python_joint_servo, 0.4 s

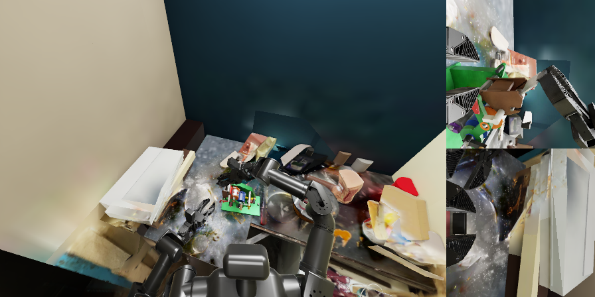R joints -116 -28 102 -84 -91 35 30, 538 95 288, 15 76 -63, 98 -19 1, 29. L joints 16 43 7 -143 50 31 -1, 455 148 184, 82 -56 -14, -55 -83 6, 34. Camera -75 76 1192, 70 -1 -71, -2 -100 0
right.servo_j([-2.029, -0.481, 1.780, -1.473, -1.584, 0.607, 0.517])
right.gripper.move(0.029)
left.servo_j([0.285, 0.745, 0.130, -2.502, 0.872, 0.546, -0.014])
left.gripper.move(0.034)

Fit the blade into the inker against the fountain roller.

right.servo_j([-2.020, -0.498, 1.786, -1.489, -1.576, 0.596, 0.515])
right.gripper.move(0.000)
